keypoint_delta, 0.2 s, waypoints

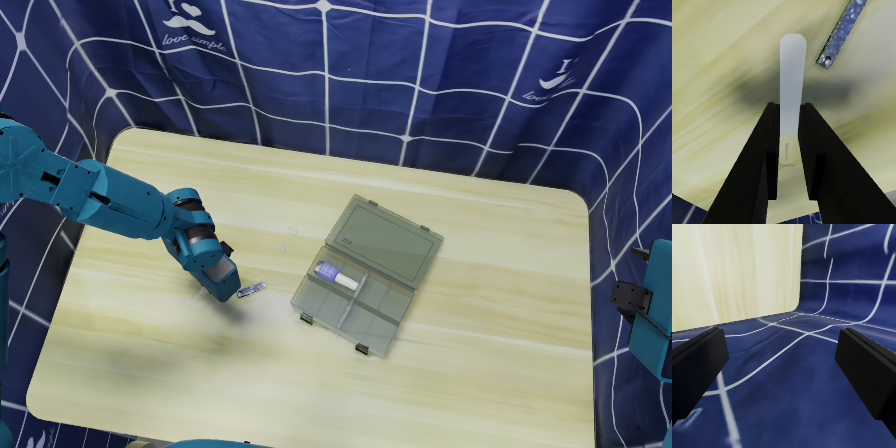R 391 775 249, 8 83 55, 14 -56 82, 72. L -226 1066 343, -5 100 -5, 73 0 -68, 12. Camera 1138, 0 92 39, 100 0 0

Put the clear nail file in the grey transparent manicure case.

L500486500496500504505500496
